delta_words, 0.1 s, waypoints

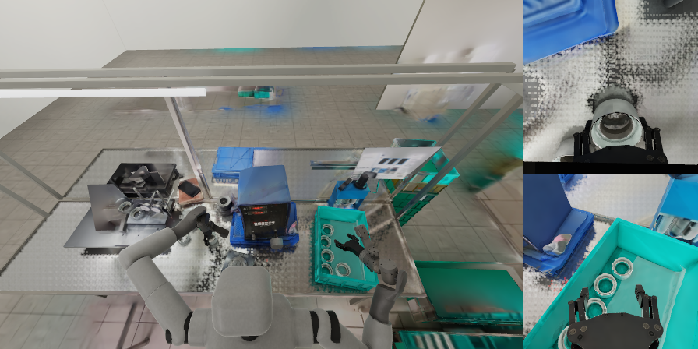R 384 967 411, -31 57 76, 93 0 38, 72. L -335 1142 496, 0 100 0, -22 0 -98, 70. Camera 1168, -2 75 66, 100 2 0

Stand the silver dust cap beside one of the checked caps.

L down 8 away 1 tipaway 0 close 12
